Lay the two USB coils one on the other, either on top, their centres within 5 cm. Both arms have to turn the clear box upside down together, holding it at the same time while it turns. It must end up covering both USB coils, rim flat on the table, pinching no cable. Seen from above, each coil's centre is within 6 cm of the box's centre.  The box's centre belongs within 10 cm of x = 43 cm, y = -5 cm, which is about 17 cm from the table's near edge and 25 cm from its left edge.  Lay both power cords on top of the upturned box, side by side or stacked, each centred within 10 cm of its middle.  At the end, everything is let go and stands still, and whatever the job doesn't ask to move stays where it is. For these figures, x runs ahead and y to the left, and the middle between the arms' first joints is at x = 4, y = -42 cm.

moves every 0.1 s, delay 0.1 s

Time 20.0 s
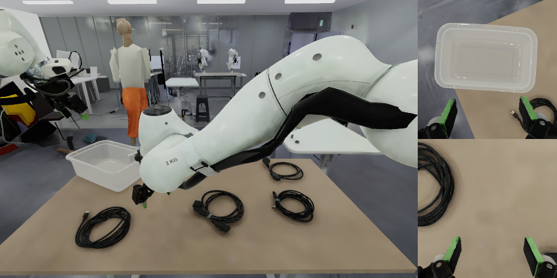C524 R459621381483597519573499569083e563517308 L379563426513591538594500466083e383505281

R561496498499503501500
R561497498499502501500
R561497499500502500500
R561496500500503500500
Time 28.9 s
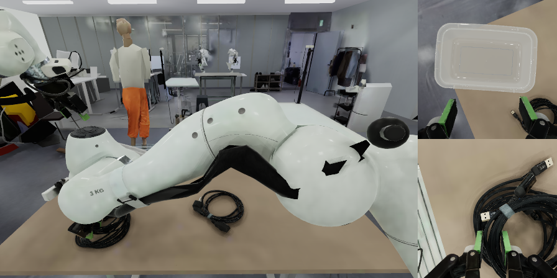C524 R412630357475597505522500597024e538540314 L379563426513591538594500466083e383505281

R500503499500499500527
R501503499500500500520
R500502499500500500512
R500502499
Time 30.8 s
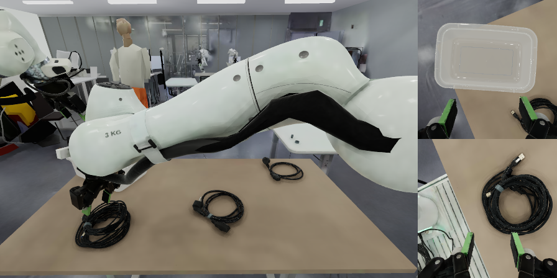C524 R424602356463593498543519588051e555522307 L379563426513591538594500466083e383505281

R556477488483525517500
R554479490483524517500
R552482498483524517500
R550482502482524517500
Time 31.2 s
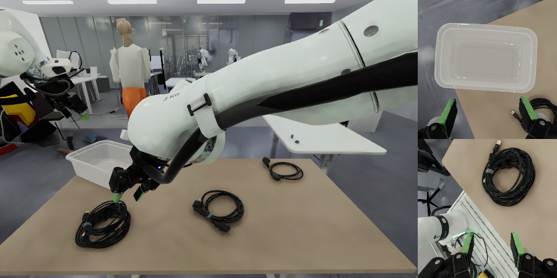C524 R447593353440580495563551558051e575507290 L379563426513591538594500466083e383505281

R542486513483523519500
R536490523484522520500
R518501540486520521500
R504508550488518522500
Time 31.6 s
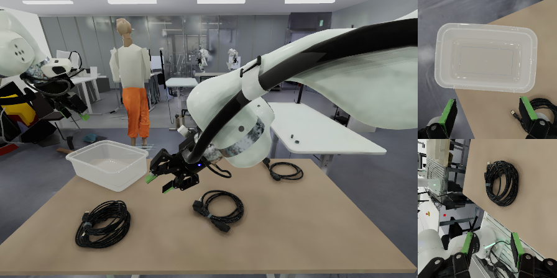C524 R464588362420560503559578519051e583505279 L379563426513591538594500466083e383505281

R484516558493515521500
R476519559497512519500
R467518554499511518500
R466518553501511517500
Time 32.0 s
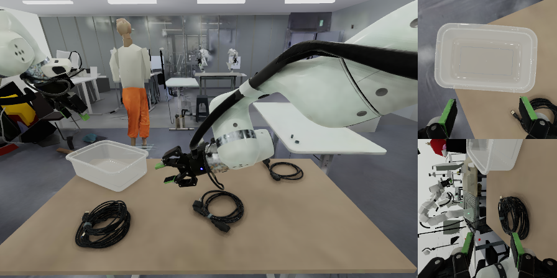C524 R459594385408536517536593500051e577509297 L379563426513591538594500466083e383505281

R464520551502511515500
R461520550503511514500
R460520548503511514500
R461520548503511514500
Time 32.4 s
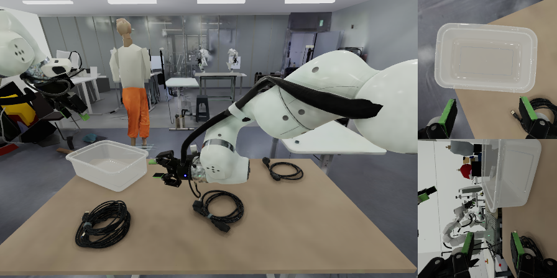C524 R445603406407515533515599498051e567522319 L379563426513591538594500466083e383505281

R469516540503509511500
R475511531502507508500
R487501514501503504500
R495498504
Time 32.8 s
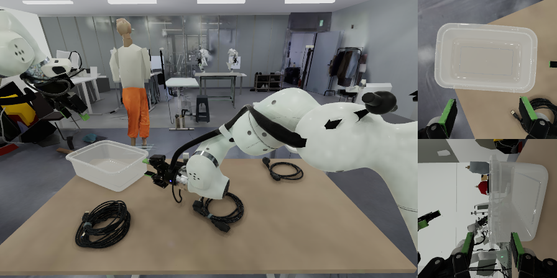C524 R434610420410501544501600500051e559536331 L379563426513591538594500466083e383505281

R501497499
R500497499
R499498499
R499498499
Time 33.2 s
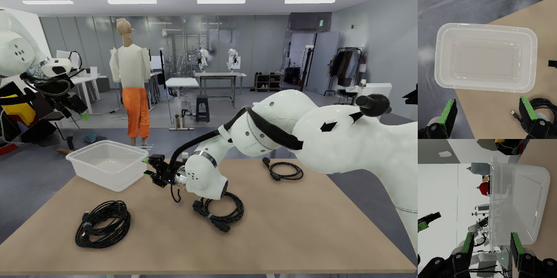C524 R433610421410500544500600500051e558538331 L379563426513591538594500466083e383505281

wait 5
R487500506
R474501513
R467503516
R470503514
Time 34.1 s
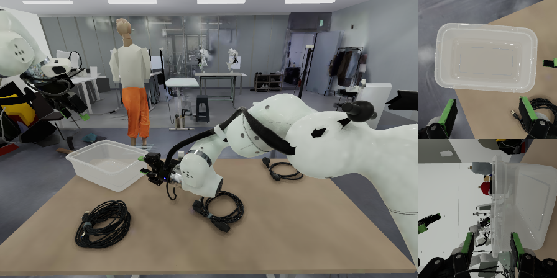C524 R427609424410499544500600500051e555542333 L379563426513591538594500466083e383505281

R481501511500500499460
R486500509500500499460
R493501505500500500460
R497501502500500500460
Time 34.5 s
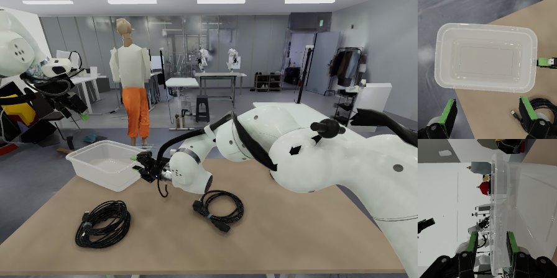C524 R420610427410500544500600500036e550549334 L379563426513591538594500466083e383505281

R500501500500500500468
R500500500500500500477
R499500500500500500486
R499500500500500500493
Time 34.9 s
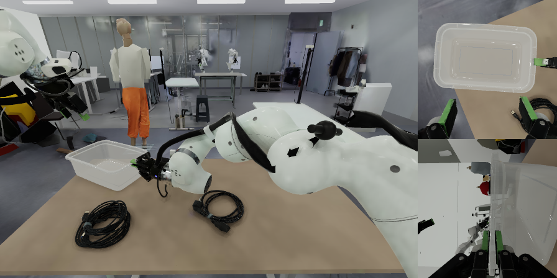C524 R420610428410500544500600500007e550550334 L379563426513591538594500466083e383505281

R499500500500500500493
R499500500500500500493
hold
hold
R505496501 L488503499497498495465
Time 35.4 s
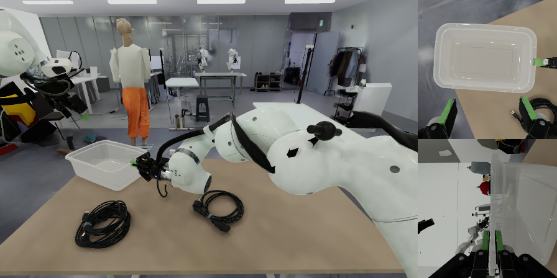C524 R419610428410500544500600500007e550550334 L379563426513591538594500466083e383505282

R509492502500499500493 L476507499493496490465
R513493502500494500493 L457511499488495483467
R513496501500489500493 L451513500485494479478
R514500500500485500493 L446515501483494474487
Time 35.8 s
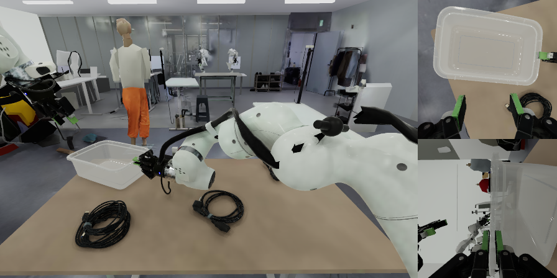C524 R423608428408500539501600500007e552548335 L366567424527592528595480475056e381507291

R515500500500484500493 L446516501483493471500
R516500500499484500493 L453516503484495469500
R516500500499484501493 L458516502487496468500
R515500501500484501493 L467515503490497467500
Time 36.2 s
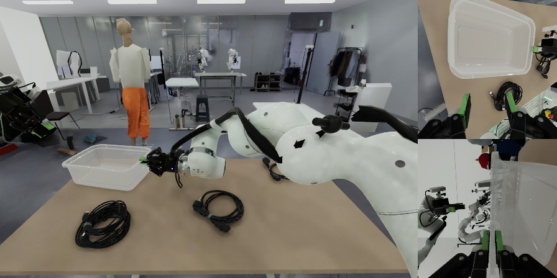C524 R429608429402501518501600500007e556549338 L345575423562577511578438494048e373521320

R514499502500484500493 L473515503492498466500
R512499502500487500493 L486516504495500465500
R510499501500489500493 L494518505498501465500
R504500500500494500493 L505517506501501470500
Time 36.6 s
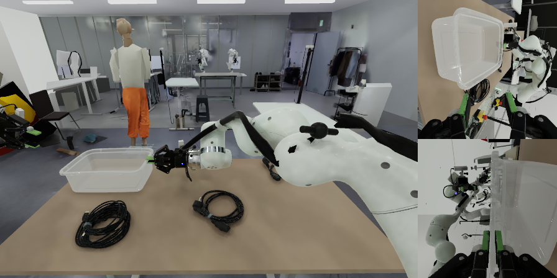C524 R435608429400501498501600500007e559554342 L335583423592538507537407504048e350545334

L511514505503501474500
L512508504503501482500
L508506502503501486500
L502503500502500493500
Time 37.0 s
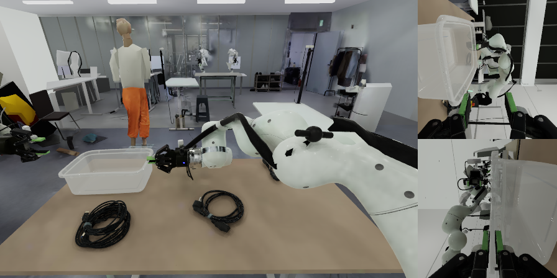C524 R435608429400501494501600500007e559556343 L339589424600504506504400501048e342558336

hold
L500498501
L501498501
L501501501
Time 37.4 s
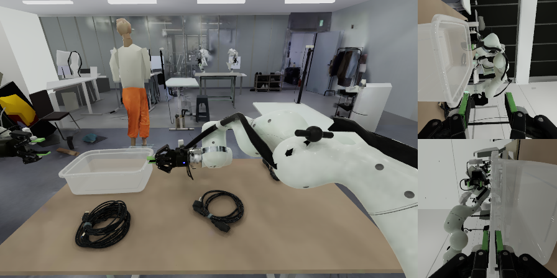C524 R435608429400501494501600500007e559556343 L339589424600500506500400500048e341560336

hold
hold
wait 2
L504514503500501501500
L508528506
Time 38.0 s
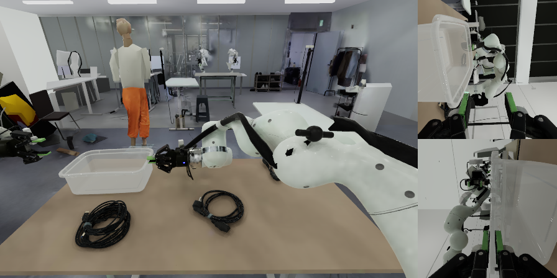C524 R435608429400501494501600500007e559555343 L339590424600500506500400500048e341561337

L514544510500503500500
L516549511500503499500
L521535508
L527519504
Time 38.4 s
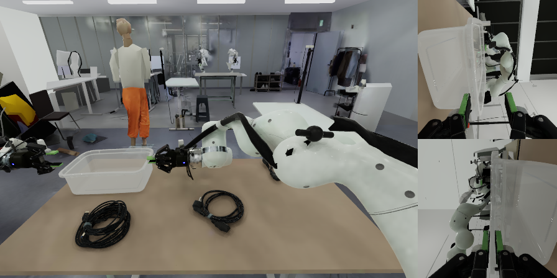C524 R435608429400501494501600500007e559555343 L345607428600499503499400500048e342568340

L527502501
L524500500
L516501499500500500460
L512502499500500500460
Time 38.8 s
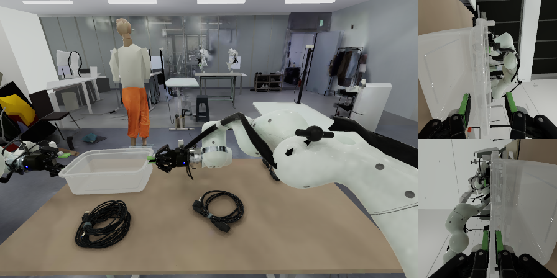C524 R435608429400501494501600500007e559555343 L356609428600500502500400500047e347562342

L506500500500500500460
L503499500500500500465
R498502499 L502498500500501499474
R498501499 L503498500500501499484
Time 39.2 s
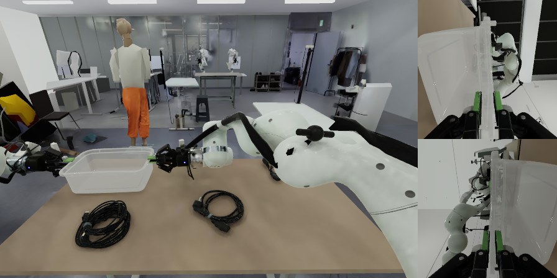C524 R436608429400500494500600500007e559555344 L357610428600501503501400500011e349560342

R498499499 L504498500500501499494
R498499499 L504498500500501499494
R498499499 L504498500500501499494
R498499500 L504498500
R498499500 L504498500
R498499500 L504498500
R498499500 L504498500
R498499500 L504498500
R498499500 L504498500
R498499500 L504498500
R498499500 L504498500
R498499500 L504498500
R498499500 L504498500
R498499500 L504498500
R498499500 L504498500
R498493500 L504491500
R498486500500501501493 L503483500
R498478500496502500493 L503474500496501499494
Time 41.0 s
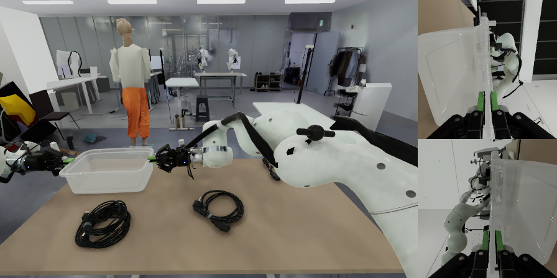C524 R436607429400500494500600500007e560554343 L357609428600501503501400500007e349560342

R499475500492503500493 L503471500492501498494
R500474500486503499493 L503469500486501498494
R500474500482502500493 L502468500482501498494
R501475499478501499493 L502468498478500498494
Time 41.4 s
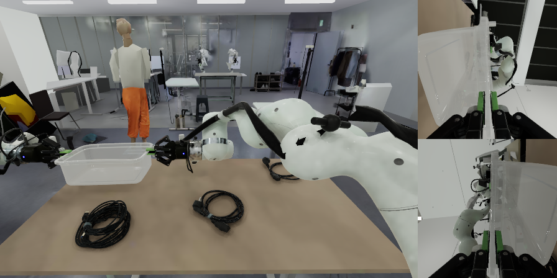C524 R436596429400500497500599484007e561548341 L357598428600502502501401515007e349555340

R501477497474501499493 L503470496474500498493
R504481491470500499493 L505475490470499498494
R505484487467500499493 L506478486467500498493
R507488482464500499493 L508483481464499498493
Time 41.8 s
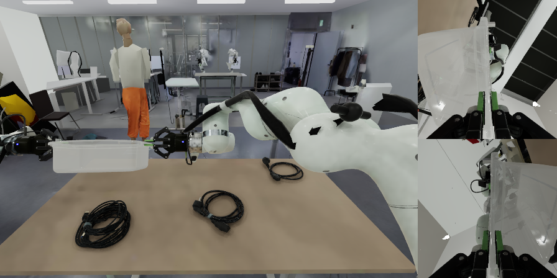C524 R436587427400500498501584446007e563541337 L357588425600501502500416554007e351547337

R508489479462500498493 L509485478462499498493
R509492474460499498493 L510488474460499498493
R510494472459499499493 L511490472459499498493
R511497470458499499493 L512494470458499498493
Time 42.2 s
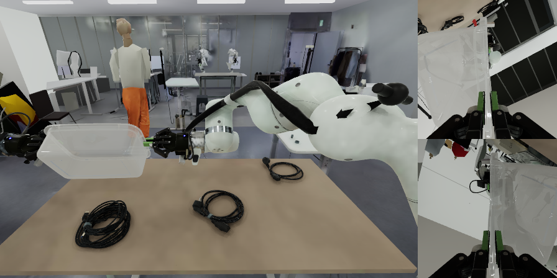C524 R439582417400500497502540408007e567533332 L360583415600501502499460592007e356536331

R512499469457499499493 L513497468457499498493
R512502467457499498493 L513501467457499498494
R512504466457500498493 L512503466457499498494
R512508466458500498493 L513507466458499498494
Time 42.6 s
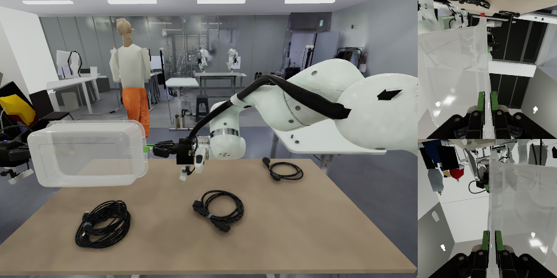C524 R443583404400500496504476403007e572524326 L364583401600500502498524597007e361527324

R512509467459500499493 L513508467459499499494
R512512469460499499493 L513512468461499499494
R512513469462499499493 L512514468462499498494
R511515471465500499493 L511517469465499498494
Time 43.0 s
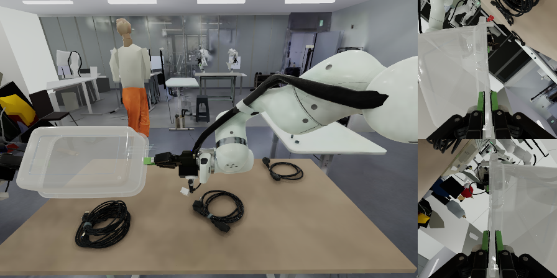C524 R447588390400500495503425434007e575519319 L368588386600500503498575566007e365520317

R510516473467500499493 L510517471467499498494
R509517477471500499493 L509518475471499499494
R508517480474500499493 L509518477474499499494
R507518483478500499493 L507518482479500499494
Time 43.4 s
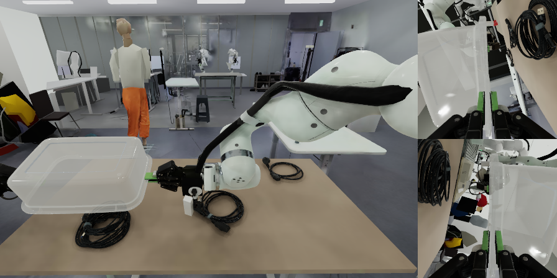C524 R451596378400500494501403476007e576517317 L372596374600500505499597524007e366518314

R506517486482500500493 L506518485483500499494
R504514492488500500493 L504516491488500499494
R503513496493500500493 L503514494493500500494
R501505500497500501493 L501507498497500500494
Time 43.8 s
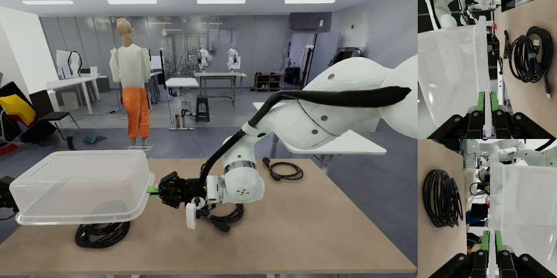C524 R453603372400501494499400498007e577517317 L374603368600500505500600502007e366518314

R501500502
R500498503
R500497503
R500497503
R500498503
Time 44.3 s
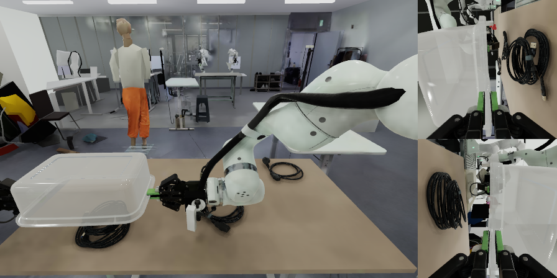C524 R453604372400500494500400500007e577518318 L374604368600500506500600500007e366518315

R500499502
hold
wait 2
R500511502500500497493 L500512502499500503494
R500523504500500494493 L500523504499500506494
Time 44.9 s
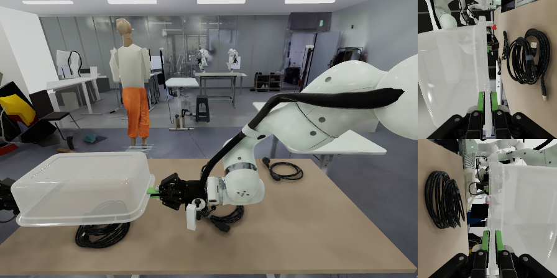C524 R453604372400500494500400500007e576518319 L374604368600500505500600500007e366518315

R500535503501500486493 L500533503499500513493
R500536501501500482493 L499534500500500517493
R500533499501500479493 L499532499500500520493
R501531498501500480492 L499528498499499519492
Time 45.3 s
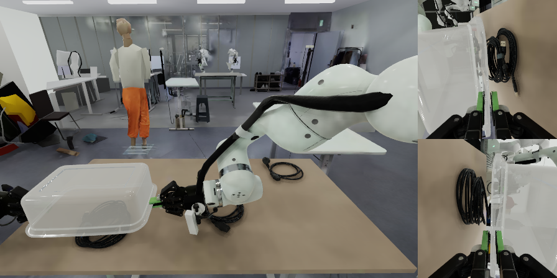C524 R453617373402519494481402499009e574519320 L374618369598520505480598499008e368517315

R502529499501500482491 L501525499499500517492
R502525500501500484490 L501521499499500515491
R501519501501500487490 L500516499499500512491
R501517501501500488490 L500515499499500510491
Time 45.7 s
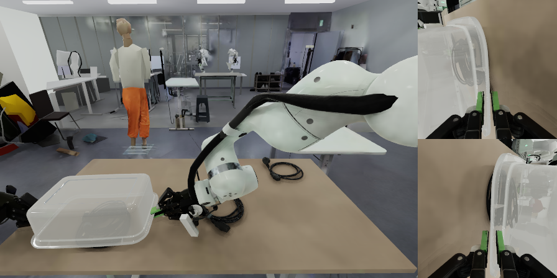C524 R454627373409541495459409498010e571519318 L373628369590542505458591498010e372513309

R500512500500500492490 L500509499500500506491
R500510500500500495490 L501507499500500504490
R500507500 L501503500
R501505500 L502501500
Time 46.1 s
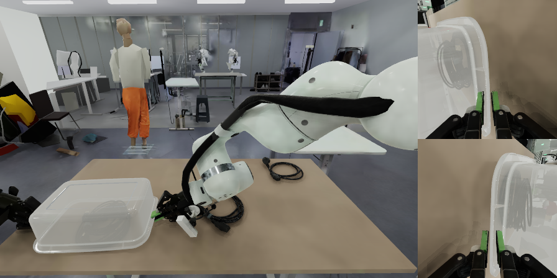C524 R454631373413549495451413498010e569520318 L373632369586550504450587497010e374512307

R501502500501500499514 L501499500500500499514
R501502499501500499507 L501499500500500499508
R505502500501500499507 L497499499500500499508
R507500498 L494499499
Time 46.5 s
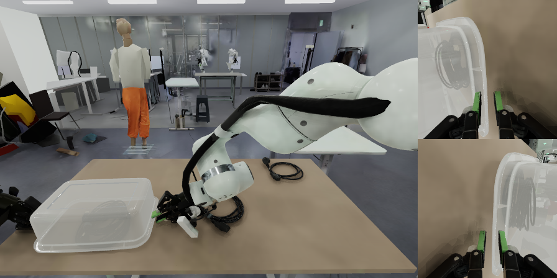C524 R454632374414550495450413497017e569520318 L372632369586550504450586497017e374512307

R511499499 L489498500
R514498500 L486497499
R514491501 L488489499
R513484500 L489483499
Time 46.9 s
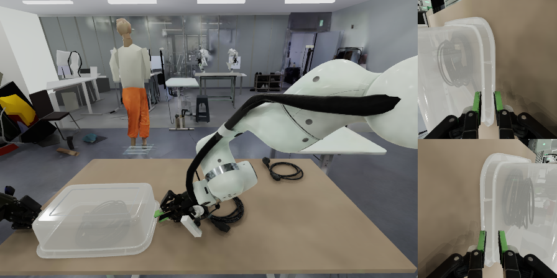C524 R457630374413550495450413497017e571518316 L369631369587550504450587497017e373513307

R508488499 L493487499
R505498498 L496495499
R502506499 L500502499
R502504500
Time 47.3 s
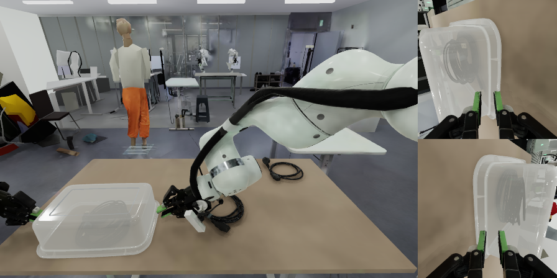C524 R459626373413550495450413497017e572516313 L367627368587550504451587497017e373512305

R502501501
R503502500 L498501501
R502501500
hold
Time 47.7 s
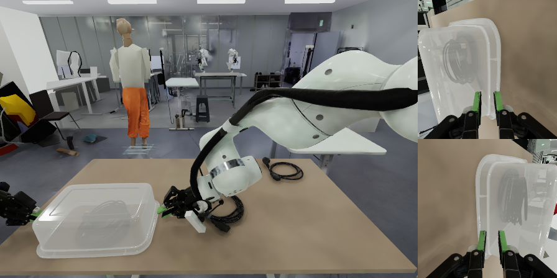C524 R460627374414550495450414497017e573516313 L367627368587550504450587497017e373512305

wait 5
R505482501 L493483499
R510465502501499500500 L486466499
R524455507509494500540 L476447497500500500540
R534462511516490499540 L471443495500500500540
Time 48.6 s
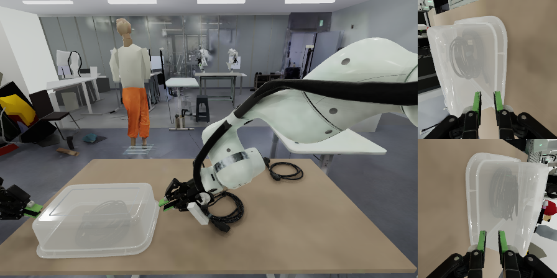C524 R463617375414551495450414493018e575513308 L363618369587550505450587498018e373511302

R543482520524485499540 L475455496499500500540
R544495525530481498540 L480467497499501500540
R546503526532480497540 L492486498499501500540
R547500527533479497539 L497496498499500500535
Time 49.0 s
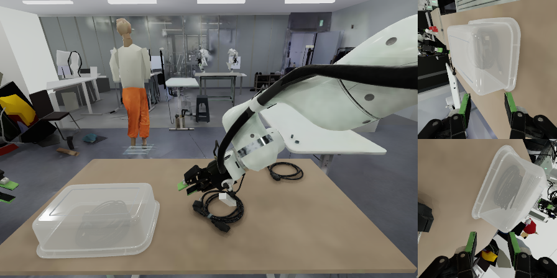C524 R480610383417555496454427450048e581508300 L353601368587550505450587498052e373509296

R548497527533478497531 L501501498499500500526
R548499527532478497523 L501501499500500500517
R547500528531478496515 L500500500500500500508
R547500528531477495507
